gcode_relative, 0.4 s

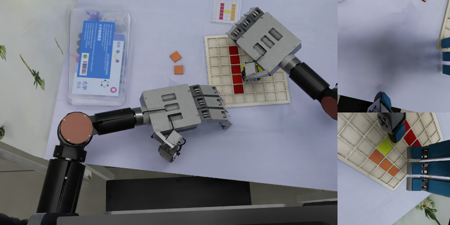R 494 -200 32, 15 -27 -95, -99 -9 -13, 17, tips -101 -69 134, -90 -97 126, -65 -113 122, -39 -128 118. L 270 -5 33, -12 15 -98, 70 -69 -19, 141, tips -105 37 147, -155 202 129, -125 219 128, -94 233 128. Camera 85 36 907, 28 -1 -96, -4 -100 0

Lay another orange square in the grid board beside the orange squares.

T1 G91 G1 X-5.2 Y6.6 Z11.6 A0.0 B0.0 C0.0 S20.3
T2 G91 G1 X0.0 Y0.0 Z0.0 A0.0 B0.0 C0.0 S141.9
